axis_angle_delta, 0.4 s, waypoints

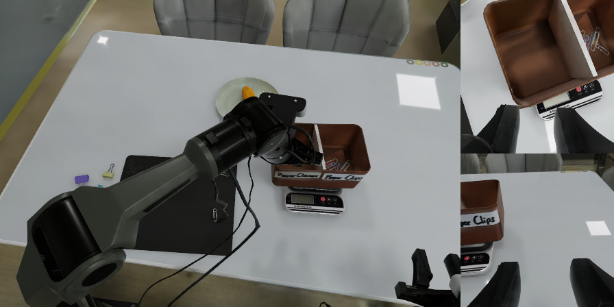R 191 -289 177, 95 0 -32, 1 -100 3, 36. L 344 -11 198, 39 -25 -89, -27 -95 16, 24. Camera 4 35 733, 52 9 -85, 18 -98 0

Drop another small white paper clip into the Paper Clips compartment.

right position: 0.0 0.0 0.0; gripper: 3.6
left position: -6.5 11.5 -12.9; rotation: 0.23 0.70 0.67 34.9; gripper: 2.4
